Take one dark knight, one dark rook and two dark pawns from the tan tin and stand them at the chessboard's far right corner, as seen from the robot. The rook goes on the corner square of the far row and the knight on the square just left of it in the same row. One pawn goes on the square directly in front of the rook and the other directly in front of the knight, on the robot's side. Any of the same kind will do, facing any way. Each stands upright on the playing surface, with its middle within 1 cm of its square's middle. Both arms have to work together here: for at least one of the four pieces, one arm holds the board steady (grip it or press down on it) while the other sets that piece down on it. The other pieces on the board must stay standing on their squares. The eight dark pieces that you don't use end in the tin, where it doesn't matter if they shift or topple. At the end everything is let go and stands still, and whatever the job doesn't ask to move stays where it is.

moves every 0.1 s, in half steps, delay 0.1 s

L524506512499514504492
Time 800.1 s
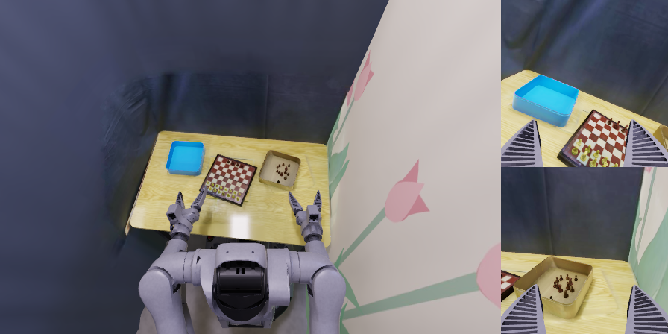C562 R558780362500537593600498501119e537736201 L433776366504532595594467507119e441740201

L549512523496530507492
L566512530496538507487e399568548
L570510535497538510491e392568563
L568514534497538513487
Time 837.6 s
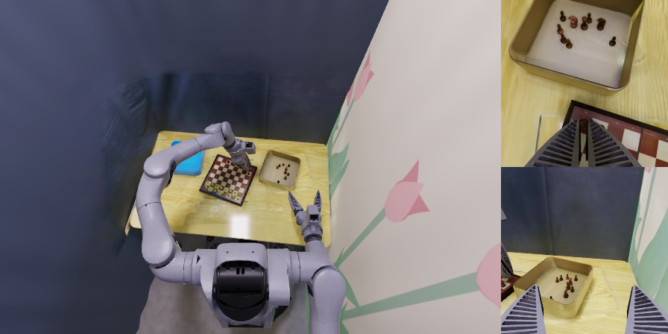C562 R558780362500537593600498501119e537736201 L498812410535593497493499400008e420696352

L500506503
hold
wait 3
L500502503500502500514
L502502501500502500509
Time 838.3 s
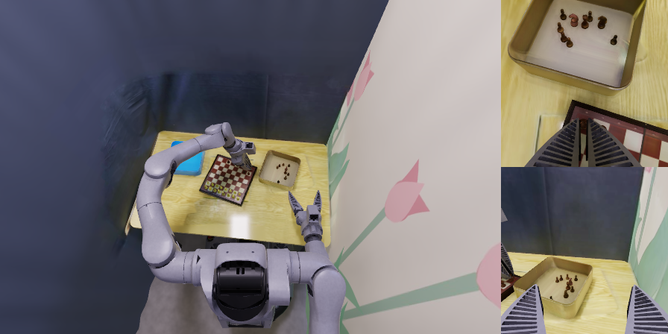C562 R558780362500537593600498501119e537736201 L498813411536593497493500400010e421696352

hold
hold
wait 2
L500482500
L500464500
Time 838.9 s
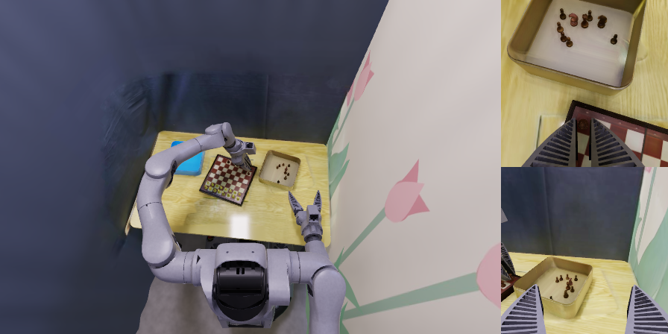C562 R558780362500537593600498501119e537736201 L498813410535593497492499400017e421696352

L521446497502496501500
L545438491500492500500
L564458486501494498509
L570482486503494500509
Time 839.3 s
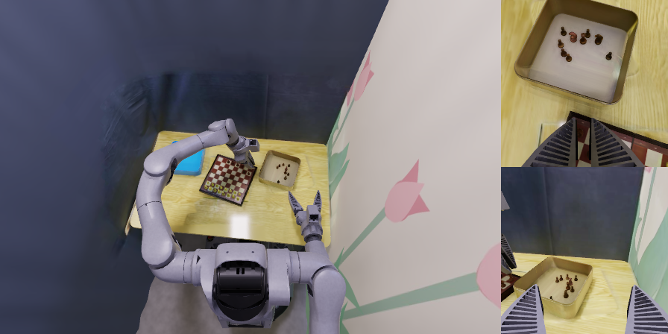C562 R558780362500537593600498501119e537736201 L503804408535594497495499400019e423692352

L572492480500494500506
L575498477500494500500
L573500478500494500500
L572502477500494500500
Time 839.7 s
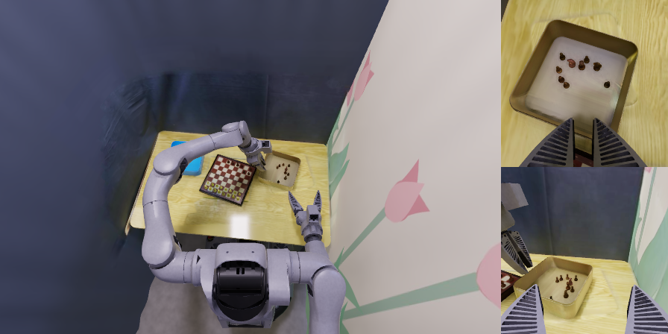C562 R558780362500537593600498501119e537736201 L518802405535594500500500400025e430692353

L543500487
L544502485498496499500
L557502485498494499500
L565506479500494500500
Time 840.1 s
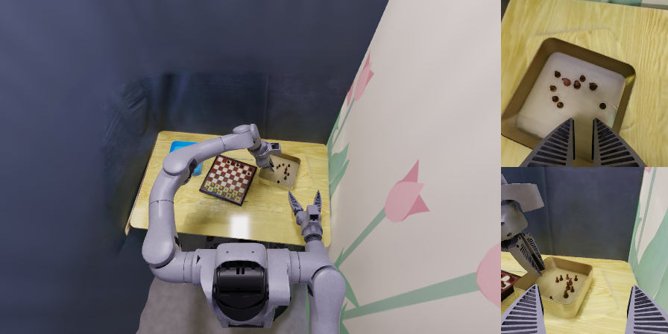C562 R558780362500537593600498501119e537736201 L528803402535593501503500400025e437693353

L547504485
L532516487
L522522493498496499500
L519524493
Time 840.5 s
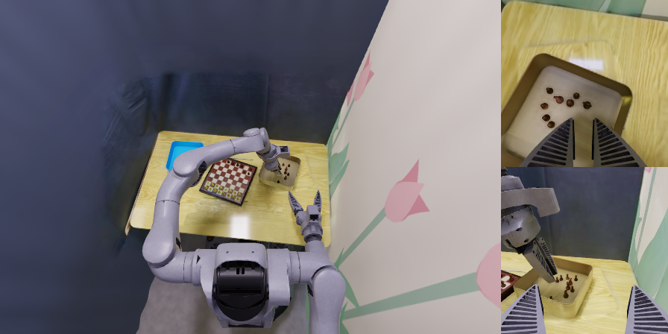C562 R558780362500537593600498501119e537736201 L537805400535594502505500400025e445696353

L515520495
L514516496500498500500
L511512499
L508510499
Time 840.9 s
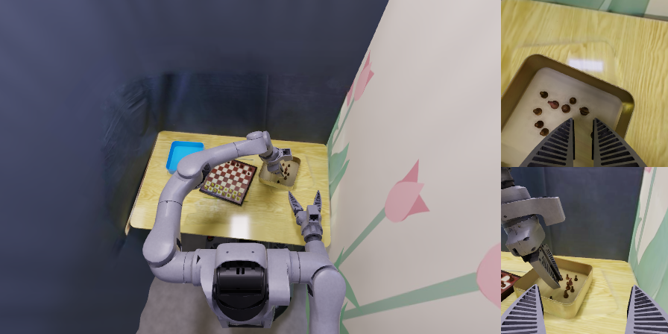C562 R558780362500537593600498501119e537736201 L540809398535593502507500400025e447699353

L507508501500498500500
L509508502e513496498
L509508502e513496498
L509502505
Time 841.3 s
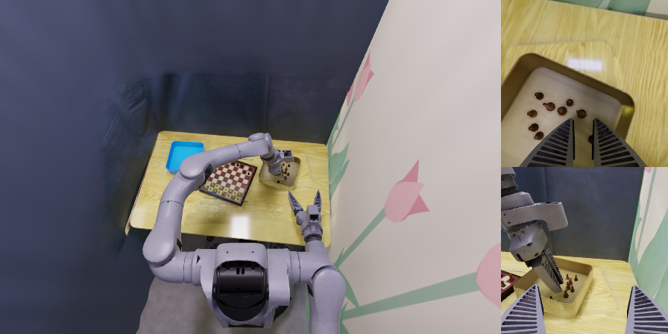C562 R558780362500537593600498501119e537736201 L541811398535594502507499400025e449699352

L505500504
hold
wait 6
L504508501
L507516501
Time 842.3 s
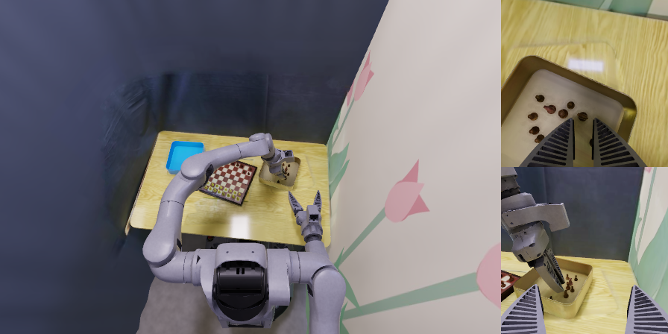C562 R558780362500537593600498501119e537736201 L542812398535593502508500400025e450699352

L507518498
L506516500
L504514501
L504514501
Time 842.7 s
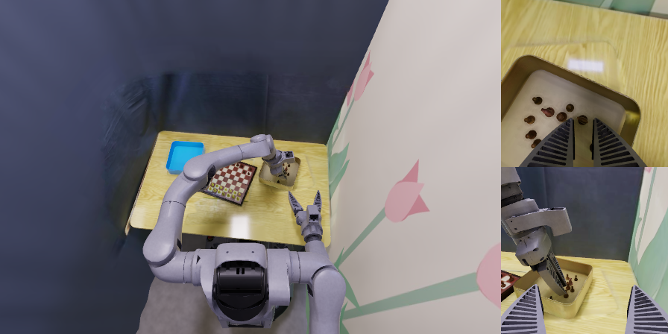C562 R558780362500537593600498501119e537736201 L543814398536593502508499400025e452701352

L503512500
L503512500
L502512501
L502510501
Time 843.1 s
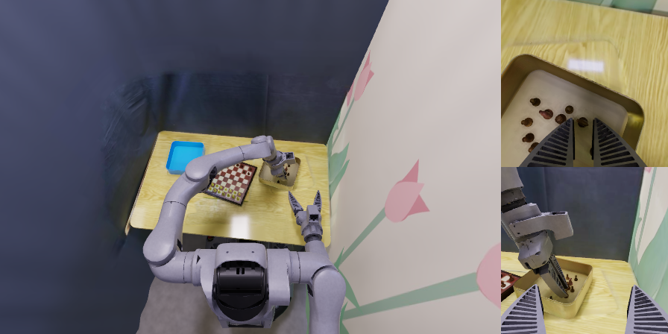C562 R558780362500537593600498501119e537736201 L544816398536593502508500400025e453702351

L500506500
hold
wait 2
L500502500500498500495
L501502498500498500495
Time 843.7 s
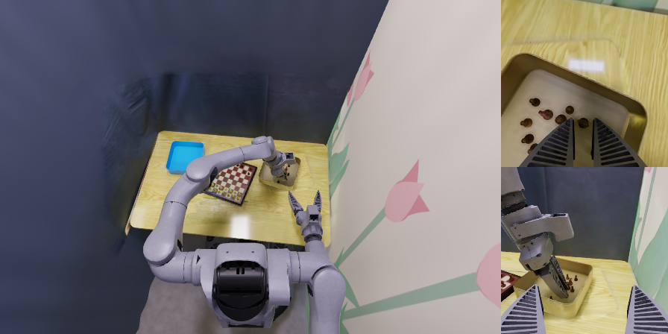C562 R558780362500537593600498501119e537736201 L544817398536593503508500400024e454702351

L501500498500500500493
L500498500500500500493
L500498500500500500493
L500498500500500500494
